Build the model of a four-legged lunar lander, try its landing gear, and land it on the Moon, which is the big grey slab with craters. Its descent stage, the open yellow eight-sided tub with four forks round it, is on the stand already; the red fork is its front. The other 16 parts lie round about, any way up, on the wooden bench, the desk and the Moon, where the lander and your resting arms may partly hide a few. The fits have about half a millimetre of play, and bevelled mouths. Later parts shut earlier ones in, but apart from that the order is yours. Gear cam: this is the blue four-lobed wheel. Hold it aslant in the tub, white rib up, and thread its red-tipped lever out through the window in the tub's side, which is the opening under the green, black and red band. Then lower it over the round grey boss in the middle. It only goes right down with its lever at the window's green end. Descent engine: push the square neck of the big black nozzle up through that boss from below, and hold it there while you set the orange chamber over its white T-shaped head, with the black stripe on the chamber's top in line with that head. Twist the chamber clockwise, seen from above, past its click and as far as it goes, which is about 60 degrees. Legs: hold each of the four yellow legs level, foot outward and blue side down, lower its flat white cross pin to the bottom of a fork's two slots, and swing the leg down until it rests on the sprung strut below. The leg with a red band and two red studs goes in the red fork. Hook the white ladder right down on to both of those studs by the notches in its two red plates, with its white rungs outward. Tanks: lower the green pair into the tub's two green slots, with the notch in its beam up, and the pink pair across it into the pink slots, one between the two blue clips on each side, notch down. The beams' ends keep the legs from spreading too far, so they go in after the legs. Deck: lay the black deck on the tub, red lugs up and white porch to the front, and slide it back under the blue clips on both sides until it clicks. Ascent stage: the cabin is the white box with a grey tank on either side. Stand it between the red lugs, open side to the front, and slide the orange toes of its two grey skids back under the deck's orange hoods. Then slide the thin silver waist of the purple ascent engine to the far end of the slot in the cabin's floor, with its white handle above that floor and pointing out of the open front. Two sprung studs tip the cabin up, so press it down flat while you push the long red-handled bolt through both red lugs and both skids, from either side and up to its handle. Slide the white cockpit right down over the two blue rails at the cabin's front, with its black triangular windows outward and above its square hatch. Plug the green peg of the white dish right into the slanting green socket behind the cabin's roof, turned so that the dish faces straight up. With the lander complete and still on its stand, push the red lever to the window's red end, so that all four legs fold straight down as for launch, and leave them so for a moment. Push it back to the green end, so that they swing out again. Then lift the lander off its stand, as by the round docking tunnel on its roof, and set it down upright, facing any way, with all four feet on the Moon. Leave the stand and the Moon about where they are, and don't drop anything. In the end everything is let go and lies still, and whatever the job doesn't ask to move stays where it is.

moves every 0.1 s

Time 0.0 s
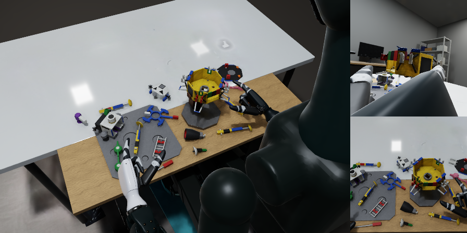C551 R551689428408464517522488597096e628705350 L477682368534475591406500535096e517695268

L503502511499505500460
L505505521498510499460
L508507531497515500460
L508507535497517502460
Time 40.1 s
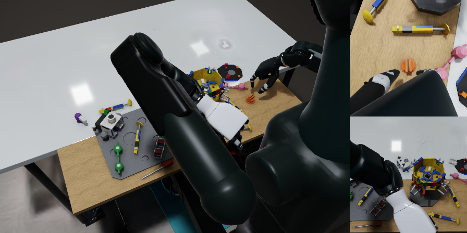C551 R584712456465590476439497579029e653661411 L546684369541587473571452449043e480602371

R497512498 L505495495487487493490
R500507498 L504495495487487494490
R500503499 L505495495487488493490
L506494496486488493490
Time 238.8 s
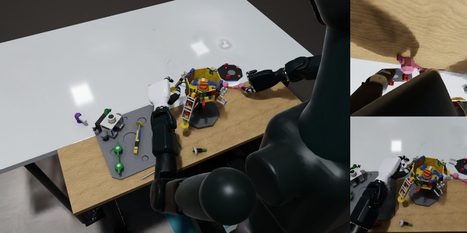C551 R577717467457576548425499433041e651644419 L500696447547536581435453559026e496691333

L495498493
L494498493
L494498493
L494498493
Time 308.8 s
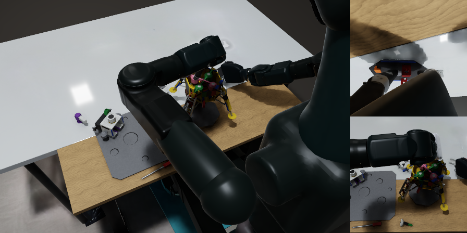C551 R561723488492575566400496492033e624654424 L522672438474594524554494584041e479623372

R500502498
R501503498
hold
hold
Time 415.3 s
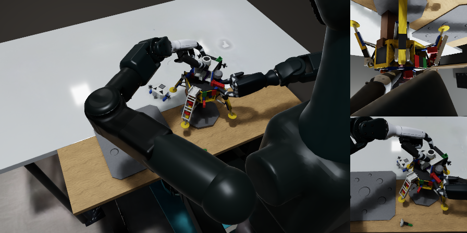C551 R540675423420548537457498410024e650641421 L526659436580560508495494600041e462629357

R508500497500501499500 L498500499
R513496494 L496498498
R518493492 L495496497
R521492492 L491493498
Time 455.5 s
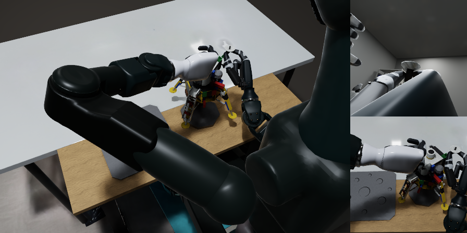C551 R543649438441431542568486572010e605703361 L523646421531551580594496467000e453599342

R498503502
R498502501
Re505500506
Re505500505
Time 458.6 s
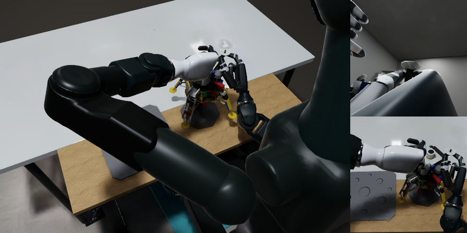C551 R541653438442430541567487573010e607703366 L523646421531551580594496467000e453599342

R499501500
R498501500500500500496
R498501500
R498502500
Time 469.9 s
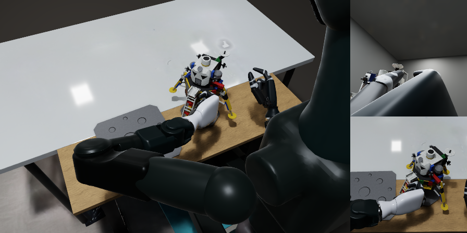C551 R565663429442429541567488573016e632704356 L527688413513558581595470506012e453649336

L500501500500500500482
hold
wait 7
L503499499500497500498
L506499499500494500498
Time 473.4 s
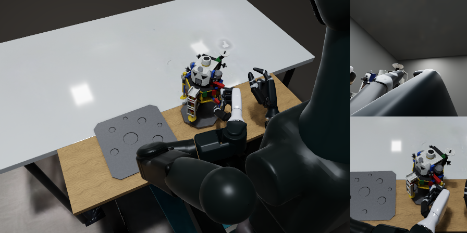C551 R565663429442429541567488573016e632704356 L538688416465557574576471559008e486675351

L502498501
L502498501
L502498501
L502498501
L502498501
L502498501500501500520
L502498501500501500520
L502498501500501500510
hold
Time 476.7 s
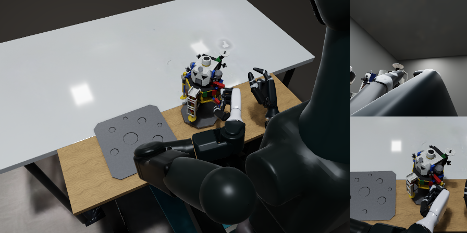C551 R565663429442429541567488573016e632704356 L539688416467558575578471556008e484674350

L498498503
L499498503
L500497502
L500497502
L500497502
L499498502
L500498502
L500498502
L499498502
L499498502
L497498499501504501498
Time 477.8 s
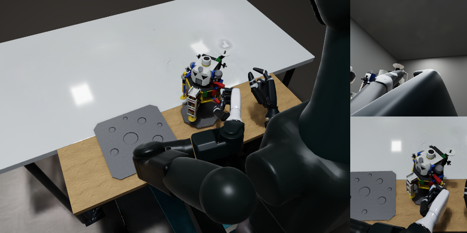C551 R565663429442429541567488573016e632704356 L539688416469559575578471555008e483673350

L496498497501508501498
L493499497501510501498
L500500500500500500498
L500500500500500500498
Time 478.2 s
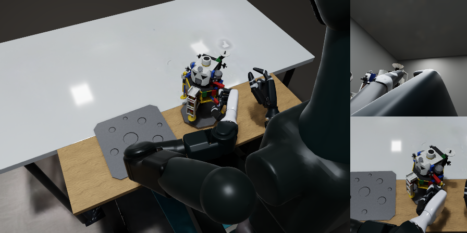C551 R565663429442429541567488573017e632704356 L538688416474558577582470549008e478671348

L502500500
hold
hold
hold
L497501498500503500498
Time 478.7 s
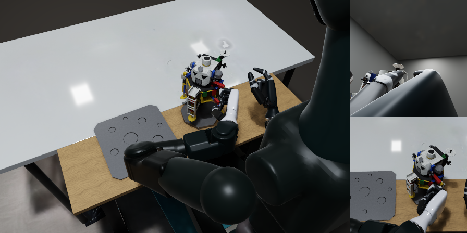C551 R565663429442429541567488573017e632704356 L538688416476558578583470548008e478670348

L495501497500507500498
L494501497500506500498
L492500497500506501498
L491501496500507501498
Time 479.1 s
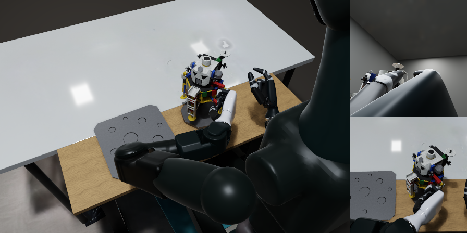C551 R565663429442429541567488573017e632704356 L537688415484558580587470539008e472667346

L492500497500506501498
L492501498499505501498
L491501498499506500498
L491502498500505500498
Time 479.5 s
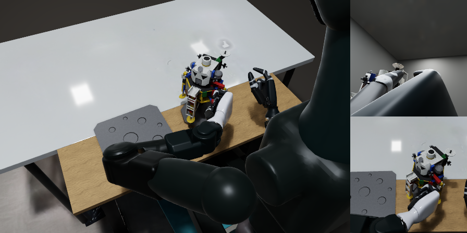C551 R565663429442429541567488573017e632704356 L535688414491558581590470531008e466663343

L491502498500506501498
L490502498500507501498
L492501499500505501498
L491501499500505501498
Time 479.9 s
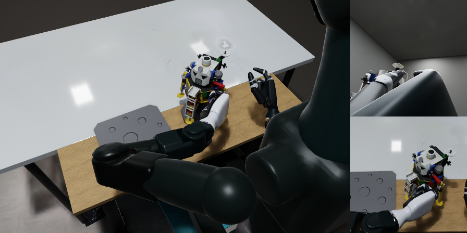C551 R565663429442429541567488573017e632704356 L532688413499557582593470523008e461659340

L491501498499507500498
L491501499499506500498
L491501500500505501498
L490501499500507500498
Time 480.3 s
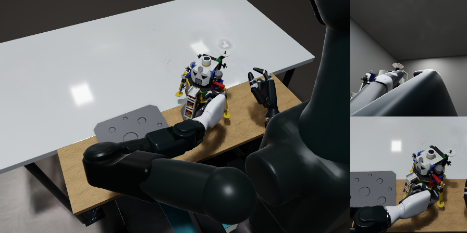C551 R565663429442429541567488573017e632704356 L530688413507558581594470513008e457654337

L492501499500505500498
L490501500500505501498
L491502500499507501498
L492501500499505500498
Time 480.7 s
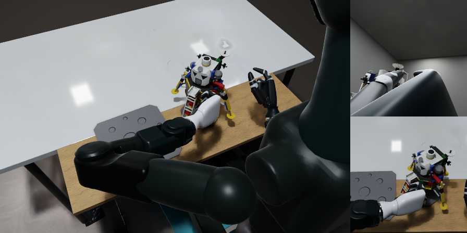C551 R565663429442429541567488573017e632704356 L528687413515558580595470504008e454650335

L491501501500505500498
L491502501500507500498
L492502501500505501498
L494501501
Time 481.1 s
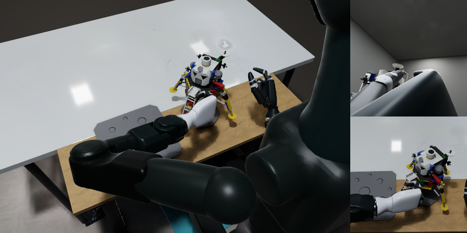C551 R565663429442429541567488573017e632704356 L526688413521557579595470496008e452648334

L497501500
L497502500
L497502500
L497502500
L497502500
L498501500
L498501500
L499502500499494500514
L501502499499490500513
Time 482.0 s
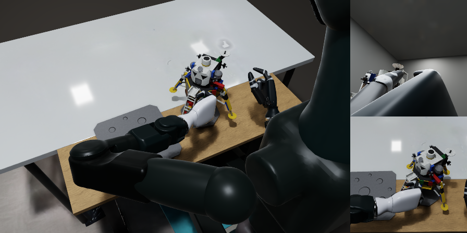C551 R565663429442429541567488573017e632704356 L525688413517558580596471501008e452648334

L502500497499493499508
L503498496
L502493492
L501490488
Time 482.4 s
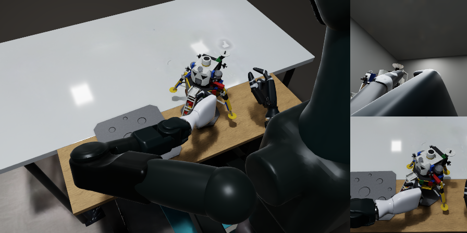C551 R565663429442429541567488573017e632704356 L525686412513558580595470506010e452648333

L502486482
L502484479
L503489485
L502495494
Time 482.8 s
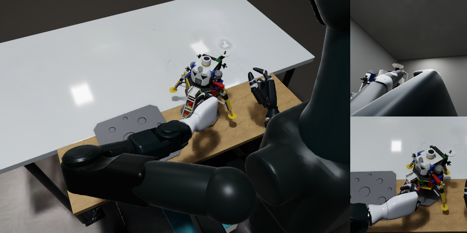C551 R565663429442429541567488573017e632704356 L524682405514558580595470506010e449646329

L502499499
L504499499
L504499499
L504499499
L502499500
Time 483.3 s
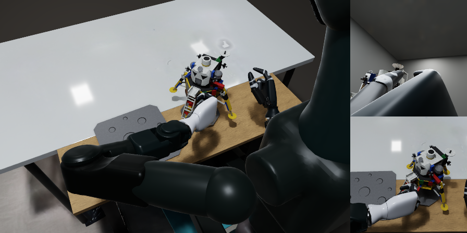C551 R565663429442429541567488573017e632704356 L524682405513558580595470506010e449645329

hold
L500490502503503502535
L499480504506505503535
L496468507509507504520
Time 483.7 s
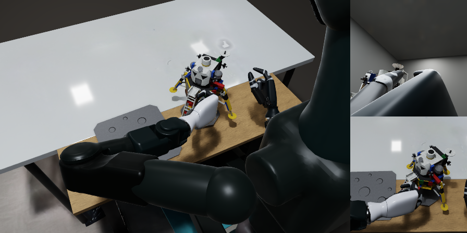C551 R565663429442429541567488573017e632704356 L525678406516555582596472501039e448642330

L492462508510508505506
L491457511511509507500
L492455513512510508500
L495455520512511509500
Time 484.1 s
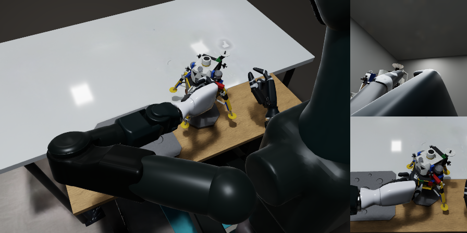C551 R565663429442429541567488573017e632704356 L523663409524546586597480484041e446632330

L498456525512511509500
L500458529511510508500e504481516
L502460529509509507500e506484519
L503474526507506505500
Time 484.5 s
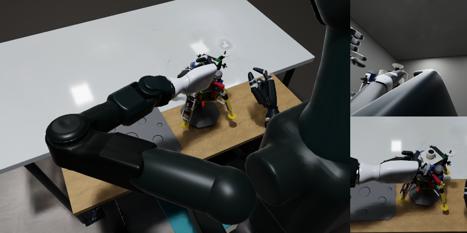C551 R565663429442429541567488573017e632704356 L523649419531538587595492470041e447625335

L504485522505504504500
L504493516503503502500
L504497510502502502500
L503501506
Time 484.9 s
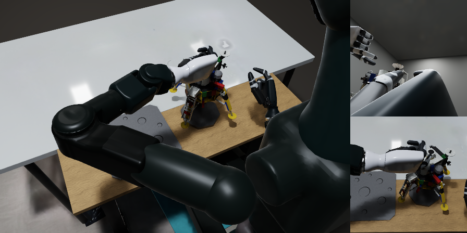C551 R565663429442429541567488573017e632704356 L524646425532535588594496467041e449624340

L503505503
L502508502
L502509502
L501511502
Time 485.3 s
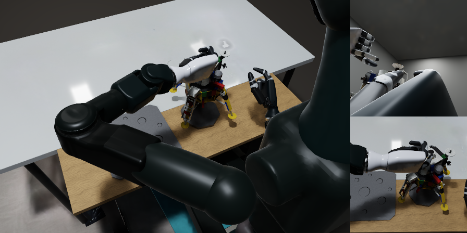C551 R565663429442429541567488573017e632704356 L524647427532535588594497467041e450625341

L502510502
L501507500
L501504499
L501502499
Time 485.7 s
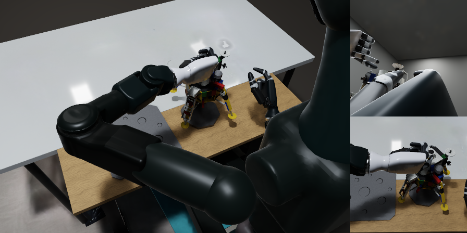C551 R565663429442429541567488573017e632704356 L525649427532535588594497467041e450626342

L501502499
L501502499
L500502499
hold
hold
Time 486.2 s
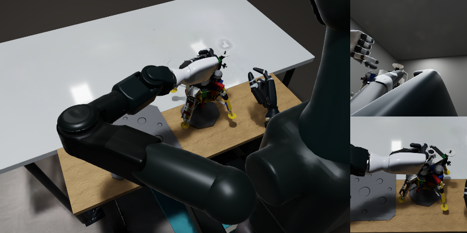C551 R565663429442429541567488573017e632704356 L525649427533535588594497466041e451626342

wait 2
L501505504499504500500
L503509509499508499500
L503510513500508499500
L503509513500507500500
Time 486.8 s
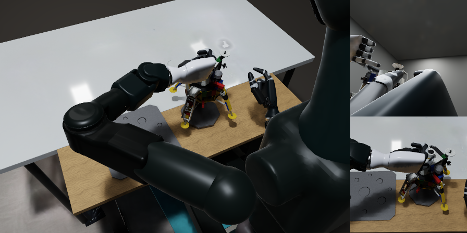C551 R565663429442429541567488573017e632704356 L526652430542535584590496457041e452628345

L502506508500504500500
L502504507
L502504506500501500500
L502506505
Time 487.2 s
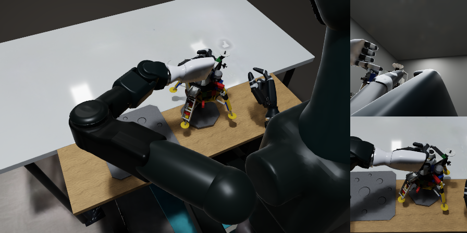C551 R565663429442429541567488573017e632704356 L526654432544535583589496454041e455630348

L502505505e504511503
L503505504e504512503
L503505505500501499500
L502503503
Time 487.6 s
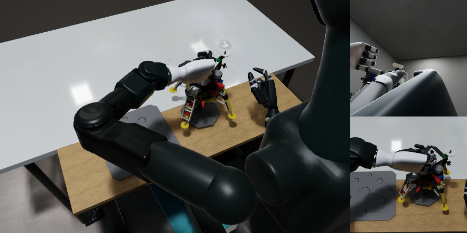C551 R565663429442429541567488573017e632704356 L527657433545536582588497453041e456633349

L501500502
hold
hold
hold
L500500501500500500460
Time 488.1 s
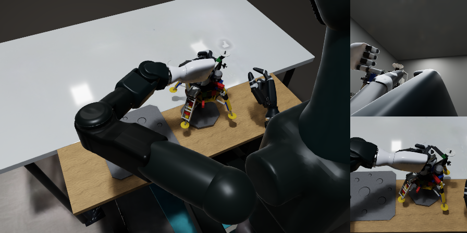C551 R565663429442429541567488573017e632704356 L527657434545536582588496453034e456633349

L500500501500500500460
L500500500500500500478
L500500500500500500478
L500500500500500500478
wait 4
L500496500
L500492500
L499489501
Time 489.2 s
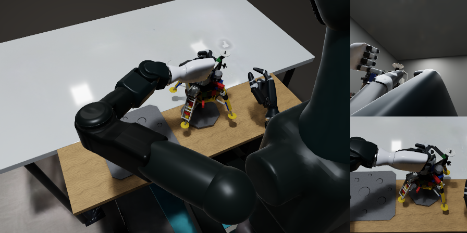C551 R565663429442429541567488573017e632704356 L527657434545537582588496453028e456633349

L500487501
L500484500
L500481500
L501481501
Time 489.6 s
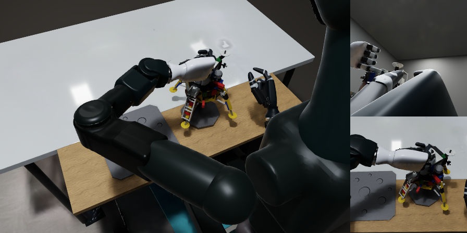C551 R565663429442429541567488573017e632704356 L527656434544539581588496453028e456631349

L501483502502500498490
L501486502502500498490
L501486502503500498490
L501486502503500498490
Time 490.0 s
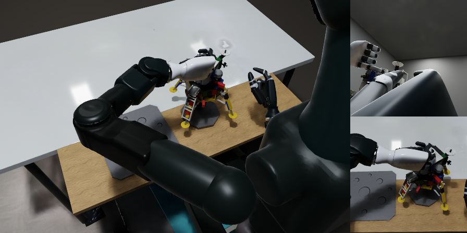C551 R565663429442429541567488573017e632704356 L527655434544539581588496453028e456630349

L501486502503500498490
L501488502
L501492502
L500496501
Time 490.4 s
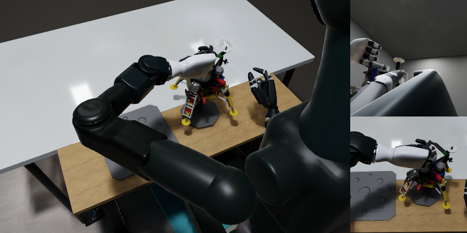C551 R565663429442429541567488573017e632704356 L527652434545537581588496453028e456630349

hold
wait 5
L499495499
L498490499
L498483499
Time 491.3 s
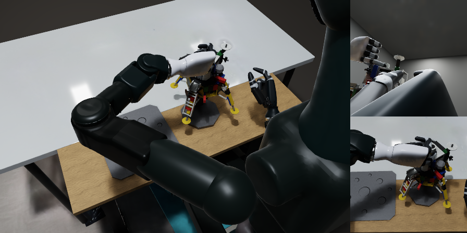C551 R565663429442429541567488573017e632704356 L527649434545536582588495453028e455628349

L498480500
L499474499
L500470499
L495466496
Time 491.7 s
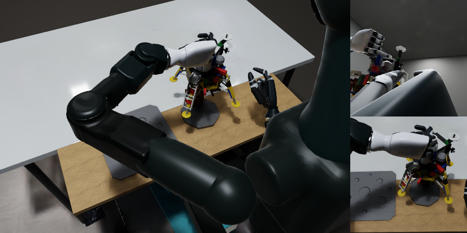C551 R565663429442429541567488573017e632704356 L526640434545536582589495454028e454623348

L490464494501499501490
L477478490501496501490
L467491486500494501490
L470502489499495501490
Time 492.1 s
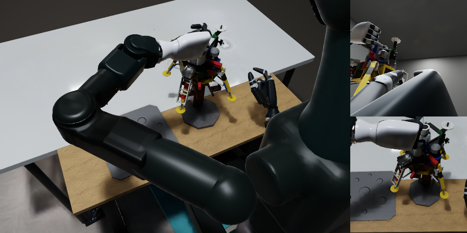C551 R565663429442429541567488573017e632704356 L520631430543535583590495456028e451617343

L469505488499495501490
L467504485499495501490
L474504486499496500490
L471503487499495500490
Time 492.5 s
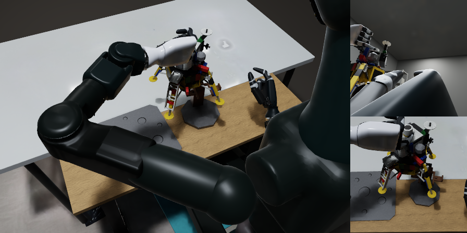C551 R565663429442429541567488573017e632704356 L508631425536536586593496463028e446616333

L468502486499495500490
L473503487499496500490
L471503487499495500490
L468503485499494500490
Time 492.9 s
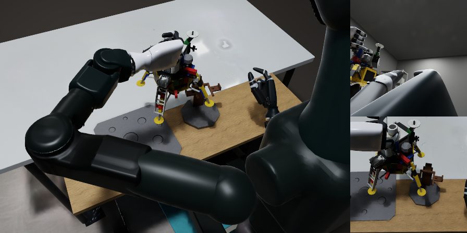C551 R565663429442429541567488573017e632704356 L498631421531536588595496468028e443616325

L474503487499496500490
L471504487499495500490e495504478
L468503486500495500490e495504476
L471505488499495500490
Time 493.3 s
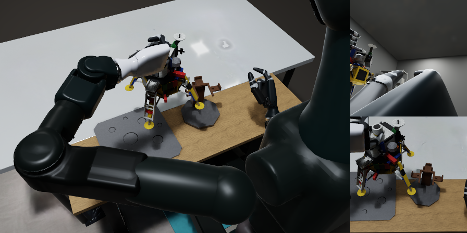C551 R565663429442429541567488573017e632704356 L489631416527535590596495473028e441616316

L468510487498494501490
L467512485499494501490
L473511488499496501490
L476522490498496501490
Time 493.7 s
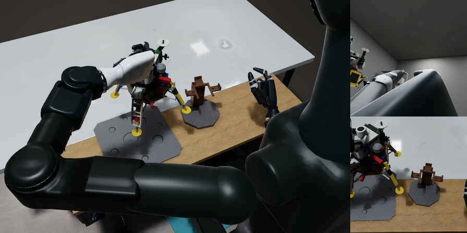C551 R565663429442429541567488573017e632704356 L478633411521535591598496479028e440616309

L480530490499497500490
L484529491498497500490
L483535491497497500490
L482536491498497500490
